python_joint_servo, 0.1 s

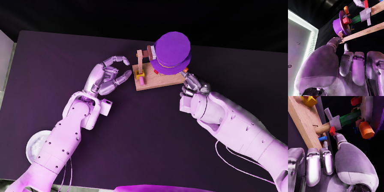R joints 70 -32 -3 77 21 -42 -6, 577 -45 80, 57 79 -21, -15 36 92, 35, tips -49 -73 200, -45 -118 200, -24 -78 97, -4 -79 90, 16 -86 80. L joints 24 -34 58 81 -61 -6 18, 530 134 189, 33 -94 8, 93 31 -17, 21, tips -42 85 193, -41 113 193, -24 82 99, -5 83 92, 16 87 82. Camera 238 50 953, 26 3 -97, 11 -99 0
right.servo_j([1.222, -0.554, -0.060, 1.343, 0.370, -0.734, -0.099])
right.gripper.move(0.035)
right.move_thumb(-0.049, -0.073, 0.200)
right.move_index(-0.045, -0.118, 0.200)
right.move_middle(-0.024, -0.078, 0.097)
right.move_ring(-0.004, -0.079, 0.090)
right.move_little(0.016, -0.086, 0.080)
left.servo_j([0.412, -0.598, 1.017, 1.415, -1.069, -0.112, 0.318])
left.gripper.move(0.021)
left.move_thumb(-0.042, 0.085, 0.193)
left.move_index(-0.041, 0.113, 0.193)
left.move_middle(-0.024, 0.082, 0.099)
left.move_ring(-0.005, 0.083, 0.092)
left.move_little(0.016, 0.087, 0.082)

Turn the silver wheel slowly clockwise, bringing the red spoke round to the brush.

right.servo_j([1.236, -0.561, -0.088, 1.367, 0.409, -0.744, -0.067])
right.gripper.move(0.037)
right.move_thumb(-0.049, -0.073, 0.199)
right.move_index(-0.045, -0.117, 0.200)
left.gripper.move(0.023)
